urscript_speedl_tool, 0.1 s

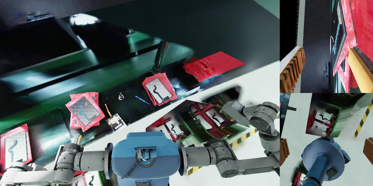R 500 828 313, -3 96 26, 75 19 -64, 68. L -449 1099 258, 20 1 98, 0 100 -1, 40. Camera 1202, -1 87 49, 100 1 0

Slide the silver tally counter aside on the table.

speedl(in_tool([0.000, 0.000, 0.000, 0.00, 0.00, 0.00]), a=5) # right
rq_move(0) # right
speedl(in_tool([0.019, -0.021, 0.024, 0.18, -0.09, -0.07]), a=5) # left
rq_move(105) # left
